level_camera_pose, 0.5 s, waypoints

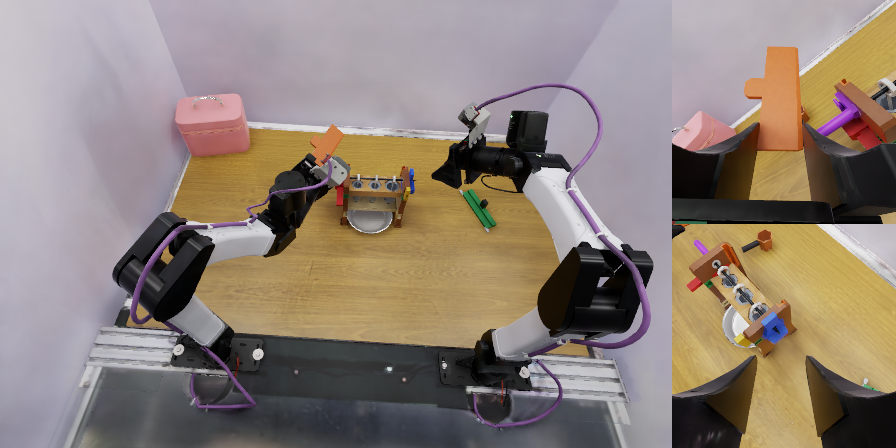R 262 616 560, -67 45 58, 68 7 73, 51. L -38 643 587, 37 3 93, 76 57 -32, 43. Camera 843, 1 84 54, 100 -2 0
R565654390433545558568507573051 L491661397537503593576557468043

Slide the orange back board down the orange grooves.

R551645387448566554579514560052 L499652384554494584561572466000
